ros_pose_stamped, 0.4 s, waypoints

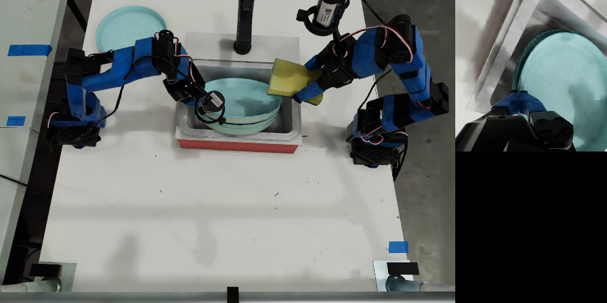R 22 -135 220, 10 60 -79, 99 -17 0, 43. L 27 49 123, 2 -26 -97, 49 -84 24, 3. Camera -279 -17 669, 34 1 -94, 7 -100 1
right_pose: {position: {x: 0.0223, y: -0.1348, z: 0.2205}, orientation: {x: -0.723, y: -0.611, z: -0.245, w: 0.210}}
right_gripper: {position: 0.0430}
left_pose: {position: {x: 0.0268, y: 0.0492, z: 0.1228}, orientation: {x: 0.958, y: 0.255, z: -0.023, w: 0.130}}
left_gripper: {position: 0.0030}

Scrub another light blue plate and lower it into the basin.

right_pose: {position: {x: 0.0227, y: -0.1420, z: 0.2235}, orientation: {x: -0.722, y: -0.604, z: -0.257, w: 0.219}}
right_gripper: {position: 0.0409}
left_pose: {position: {x: 0.0258, y: 0.0493, z: 0.1149}, orientation: {x: 0.959, y: 0.256, z: -0.022, w: 0.121}}
left_gripper: {position: 0.0000}
